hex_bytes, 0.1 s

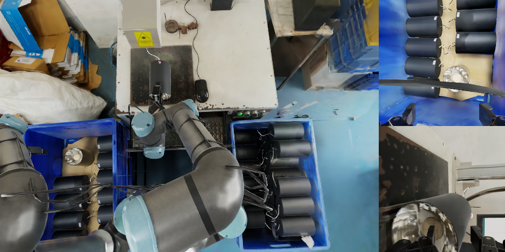R -133 914 362, -1 34 94, -1 -94 34, 53. L -643 937 79, 26 96 4, -96 26 -12, 87. Camera 1004, 0 98 21, 100 0 0

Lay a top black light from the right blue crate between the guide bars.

80187A775800800800002800800800800800800000
